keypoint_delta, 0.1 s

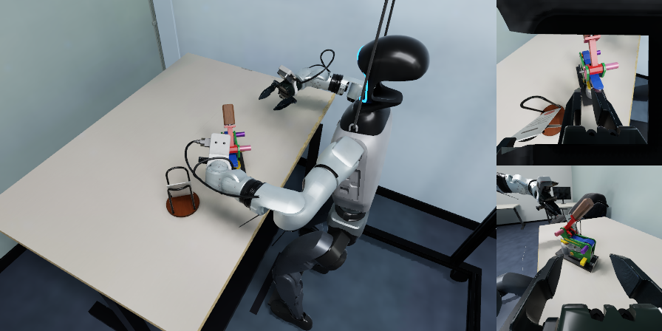R 72 658 910, -76 17 -63, -64 0 77, 70. L -73 661 652, -2 49 87, 99 10 -3, 16. Camera 843, 0 73 69, 100 -1 0

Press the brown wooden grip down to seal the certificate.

R500500500503500496497500503 L507507502507480510498486508
